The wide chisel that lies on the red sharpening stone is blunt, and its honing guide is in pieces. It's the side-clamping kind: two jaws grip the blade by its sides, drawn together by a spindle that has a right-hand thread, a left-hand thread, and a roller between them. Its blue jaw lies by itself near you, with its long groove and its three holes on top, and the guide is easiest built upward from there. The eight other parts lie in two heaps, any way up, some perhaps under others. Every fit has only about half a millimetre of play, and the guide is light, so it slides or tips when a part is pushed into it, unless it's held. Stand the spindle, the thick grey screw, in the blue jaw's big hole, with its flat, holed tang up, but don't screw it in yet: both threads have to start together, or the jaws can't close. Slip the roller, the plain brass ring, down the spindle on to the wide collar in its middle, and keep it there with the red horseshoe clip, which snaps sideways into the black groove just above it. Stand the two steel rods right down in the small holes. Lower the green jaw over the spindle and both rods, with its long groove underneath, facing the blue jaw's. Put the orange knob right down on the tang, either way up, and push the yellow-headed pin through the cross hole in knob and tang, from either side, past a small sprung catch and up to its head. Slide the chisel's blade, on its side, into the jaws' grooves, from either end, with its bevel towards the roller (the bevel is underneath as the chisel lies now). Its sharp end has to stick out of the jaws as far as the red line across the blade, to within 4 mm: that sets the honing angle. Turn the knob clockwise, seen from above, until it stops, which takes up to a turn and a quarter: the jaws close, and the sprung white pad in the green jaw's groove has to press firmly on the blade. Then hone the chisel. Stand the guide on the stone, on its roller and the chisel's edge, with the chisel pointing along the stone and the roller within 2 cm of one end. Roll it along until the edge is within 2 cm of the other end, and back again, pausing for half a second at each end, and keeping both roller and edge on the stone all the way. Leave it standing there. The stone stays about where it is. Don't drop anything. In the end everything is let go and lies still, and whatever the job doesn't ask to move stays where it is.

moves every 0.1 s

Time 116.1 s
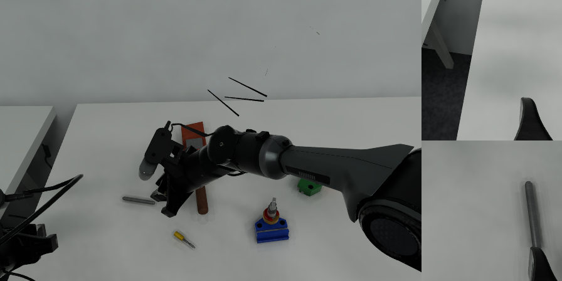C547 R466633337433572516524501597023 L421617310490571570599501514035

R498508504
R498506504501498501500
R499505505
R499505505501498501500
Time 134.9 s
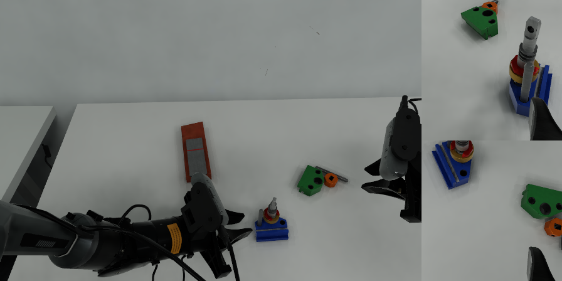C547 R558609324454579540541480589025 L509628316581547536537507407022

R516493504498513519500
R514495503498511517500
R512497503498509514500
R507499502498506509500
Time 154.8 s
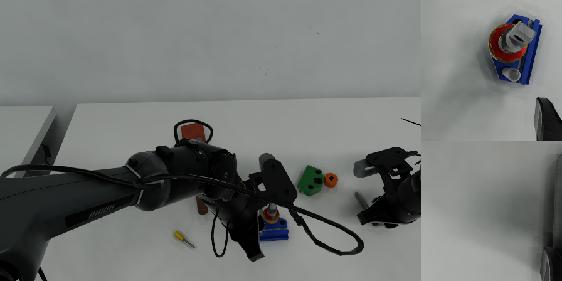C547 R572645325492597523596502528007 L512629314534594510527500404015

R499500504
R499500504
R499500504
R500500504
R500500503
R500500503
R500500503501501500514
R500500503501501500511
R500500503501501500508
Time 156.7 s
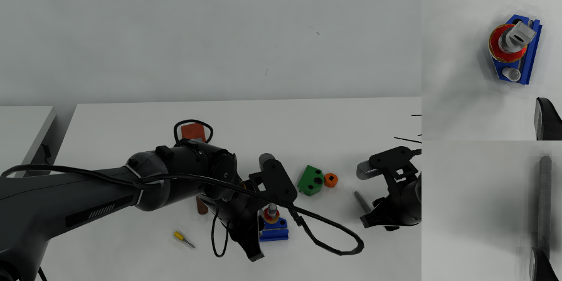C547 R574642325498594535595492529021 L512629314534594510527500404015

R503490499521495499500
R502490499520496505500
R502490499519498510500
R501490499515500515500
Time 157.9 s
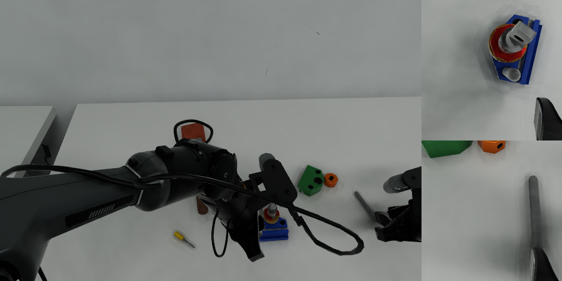C547 R574639325481578560596501529022 L512629314534594510527500404015

R501498499
R501499499
hold
hold
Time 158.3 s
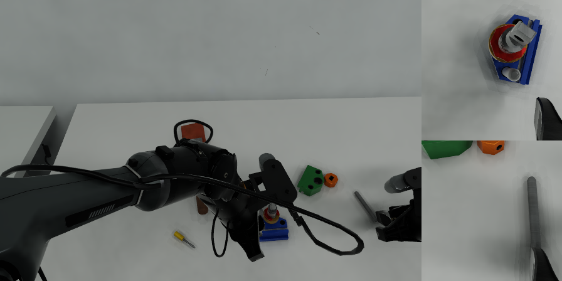C547 R575638325481578560596501528022 L512629314534594510527500404015

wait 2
R496503506501501500500
R493505510
R490507513
R489506515502501501500
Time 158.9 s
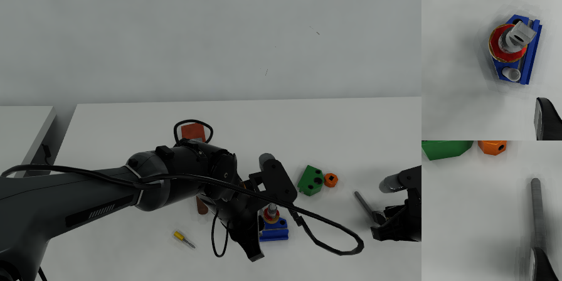C547 R573640326483578560596500527022 L512629314534594510527500404015

R492503514
R494504512
R496505510
R496507509
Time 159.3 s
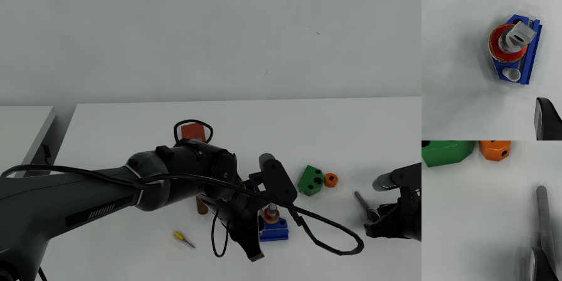C547 R572642328483578561596500527022 L512629314534594510527500404015

R496508510
R496508510
R496505509
R496502507
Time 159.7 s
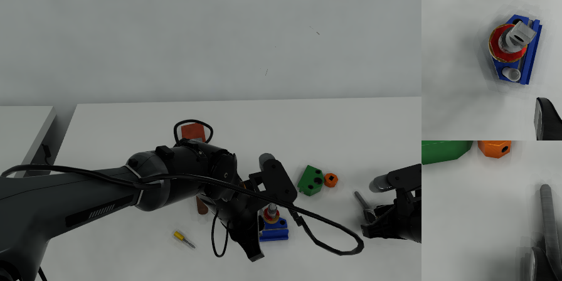C547 R572644329483578561596501527022 L512629314534594510527500404015

R496500507
R497500506
R497500506
R497500506
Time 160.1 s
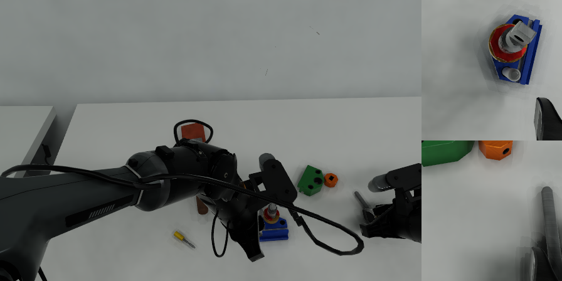C547 R572644329483577561596501527022 L512629314534594510527500404015

R498500505
R499500503
hold
hold
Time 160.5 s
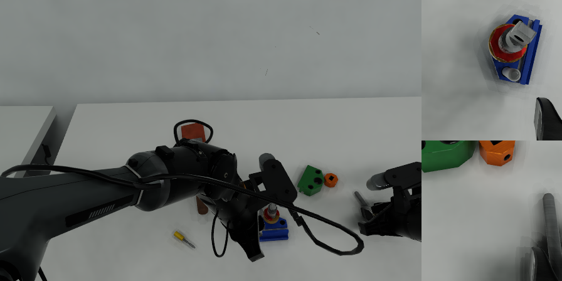C547 R571644330482577562596501527022 L512629314534594510527500404015

hold
R500500500500500500478
R500500500500500500478
R500500500500500500491
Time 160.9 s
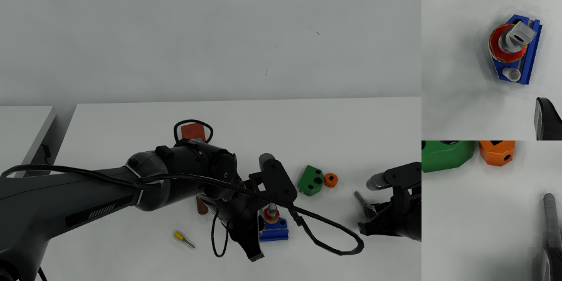C547 R571644330482577562596501527007 L512629314534594510527500404015

R500500500500500500494
R500500500500500500494
R500500500500500500494
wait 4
R497485499499502500494 L488502502500507502508
R495471498498503501494 L477504503500514503508
R488471497494511504494 L468506503500521505505
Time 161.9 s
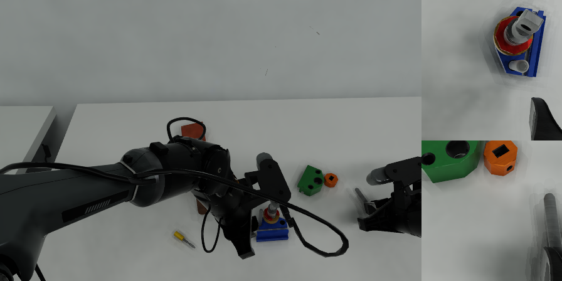C547 R570640330483577561597502525007 L509630316533594508518502402022

R482479496492516506494 L465507501499523505500
R479488494489519508494 L465507499499524505500
R480491493489521510494 L465507498499524505500
R482492494488521512494 L465507498499524506500
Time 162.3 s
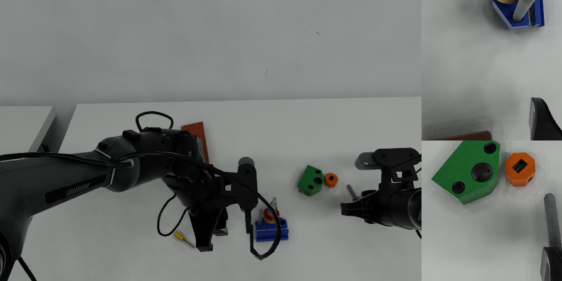C547 R562636329487582555599512506007 L498632318529596502492504400022

R482492494489521512494 L465506498499524506500
R483492494488520512494 L464507498499524506500
R483492494488520513494 L463508499499525506500
R483492494487519513494 L462509499499525506500
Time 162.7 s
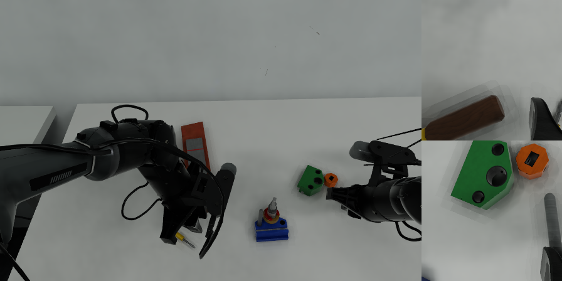C547 R556634328487587547595524482007 L487633320524597497467505406022

R483492494487518513494 L462509498499525507500
R484493494487517513494 L462510498498525507500
R484494494487517514494 L462511498498525507500
R485496493486517514494 L474509496497517505500
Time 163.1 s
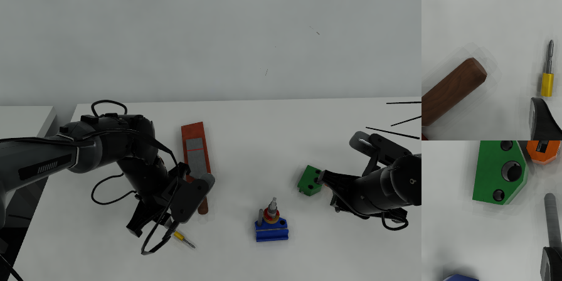C547 R551631327482590539586534461007 L476634322517598493444504417022

R485497493485517514494 L486506495497510504500
R486498493484516514494 L494504494497504502500
R486497493484516514494 L497504494497502502500
R487497493484515514494 L498503494497501501500
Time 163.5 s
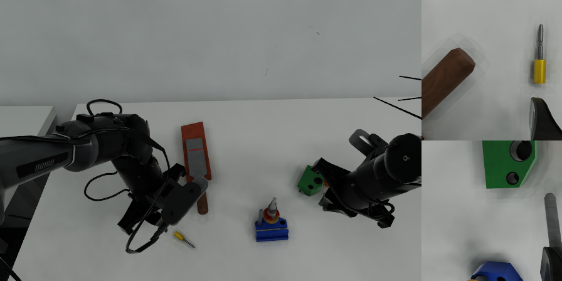C547 R545630326474592529572539442007 L474635322515599492440503420022

R487497493483515514494 L498503494497501501500
R487497493483515514494 L498503495
R487497493483515515494 L498502497
R487496493483514515494 L499502498
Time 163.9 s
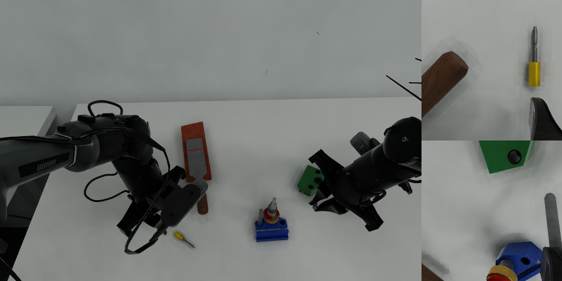C547 R540629325463591519555538425007 L474636321514598490439501421022

R487496493482514515494
R487495493482513515494
R487495493482513516494
R487495494482512516494
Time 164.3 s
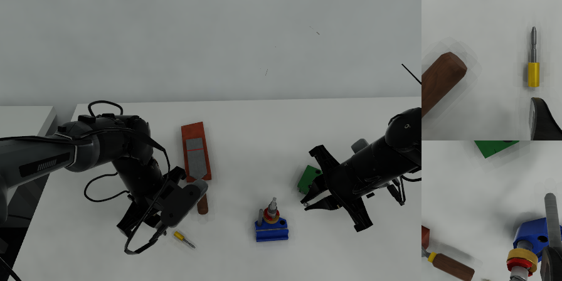C547 R536628325451587511537532413007 L474636321514598490439500421022

R487494494482512516494
R486494494481511516494
R486494494481511516494
R491495495486508511494
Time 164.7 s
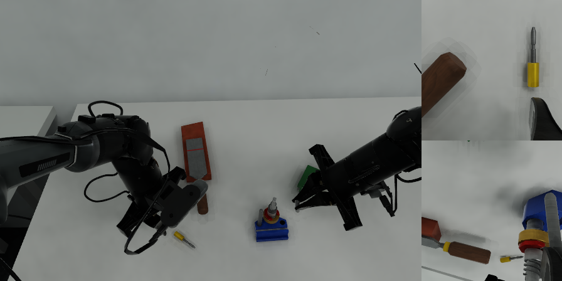C547 R532627324439579503522520405007 L474636320514598490439500421022

R492494495487507511494
R492494495488506511494
R492494495488506511494
R491494495487506512494
